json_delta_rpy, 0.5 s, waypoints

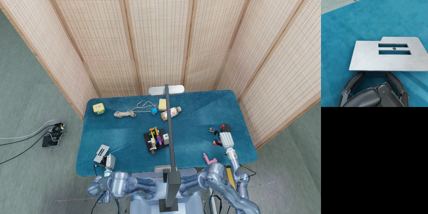R 318 -365 193, 36 71 -60, 85 0 52, 27, tips -31 99 111, -51 119 134, -52 87 95, -55 85 65, -70 83 53. L 270 458 11, 30 59 -75, 89 -46 0, 34, tips 22 99 118, 45 122 139, 38 76 82, 48 74 63, 62 70 51. Camera -181 36 1406, 54 -2 -84, -6 -100 -1

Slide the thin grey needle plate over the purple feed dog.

{"right": {"position": {"x": 4.2, "y": 9.6, "z": -5.0}, "rotation": {"roll": 1.2, "pitch": 3.6, "yaw": -0.1}, "grip": 0.32, "thumb": {"thumb_x": 0.1, "thumb_y": 0.1, "thumb_z": -0.2}, "index": {"index_x": 0.1, "index_y": -0.7, "index_z": -0.2}}, "left": {"position": {"x": 0.2, "y": -0.2, "z": 0.0}, "rotation": {"roll": -0.1, "pitch": 0.0, "yaw": 0.1}, "grip": 0.00, "little": {"little_x": -0.1, "little_y": 0.0, "little_z": -0.2}}}
